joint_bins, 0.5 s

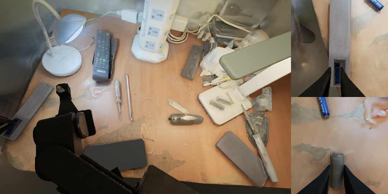R joints -46 -11 63 -52 -40 -44 66, 518 93 14, 30 6 -95, 17 -99 -1, 23. L joints 31 -29 -24 71 38 -17 -67, 534 270 40, 38 -21 -90, -46 -89 1, 16. Camera 399 -29 480, 38 -17 -91, -13 -98 13

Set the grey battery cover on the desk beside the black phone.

129 128 128 127 129 127 128 53 128 128 127 128 128 128 128 42
